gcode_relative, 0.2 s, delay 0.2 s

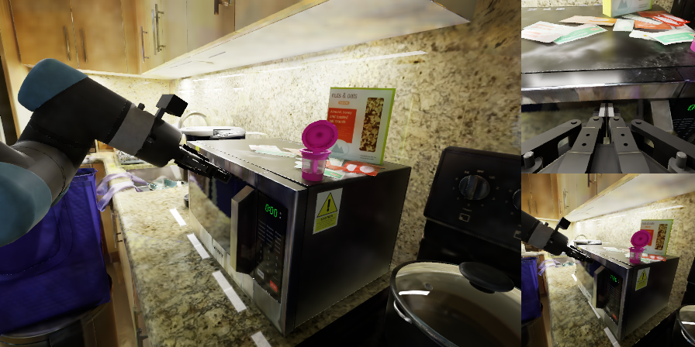R 623 -77 265, 82 -23 -52, -27 -96 0, 1. Camera 325 -457 403, 71 65 -27, 69 -73 5

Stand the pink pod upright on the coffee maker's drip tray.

G91 G1 X-10.3 Y-1.1 Z14.6 A0.0 B0.1 C-0.9 S41.2
